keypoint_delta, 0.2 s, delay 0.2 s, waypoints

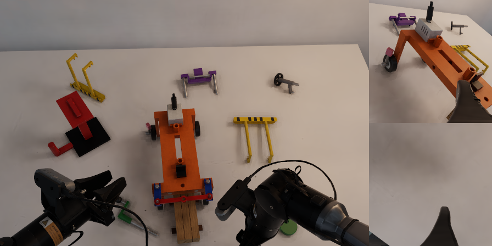R 153 729 179, 1 100 -7, 67 4 74, 55. L -138 607 254, 61 29 74, 78 -37 -50, 35. Camera 813, 0 84 54, 100 0 0

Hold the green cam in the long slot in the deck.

R505511494542505499504491535 L501499500500501500500502499
